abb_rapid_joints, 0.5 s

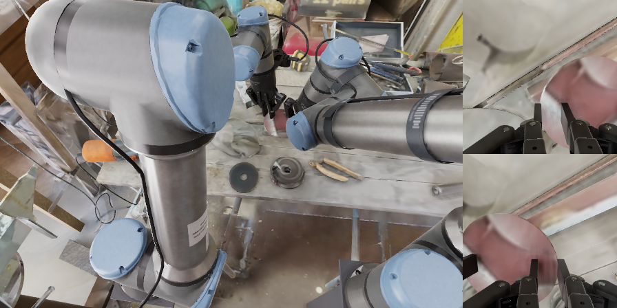R joints -52 -96 -129 -33 95 67, 442 -79 82, 11 19 -98, -48 -85 -22, 21. L joints -99 -108 -107 -59 78 20, 492 8 83, -11 -19 -98, -49 -85 22, 21. Camera -114 9 764, 54 12 -83, 13 -99 -6
T_ROB_R: MoveAbsJ [-52.5,-95.9,-128.8,-33.4,94.6,67.1], vmax, fine, tool0;
T_ROB_R: g_MoveTo 21.2;
T_ROB_L: MoveAbsJ [-99.5,-108.1,-107.0,-59.2,78.2,20.1], vmax, fine, tool0;
T_ROB_L: g_MoveTo 21.0;

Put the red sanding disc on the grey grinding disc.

T_ROB_R: MoveAbsJ [-50.4,-91.9,-133.2,-32.5,94.2,69.2], vmax, fine, tool0;
T_ROB_R: g_MoveTo 20.9;
T_ROB_L: MoveAbsJ [-100.6,-104.9,-111.3,-57.8,77.8,18.9], vmax, fine, tool0;
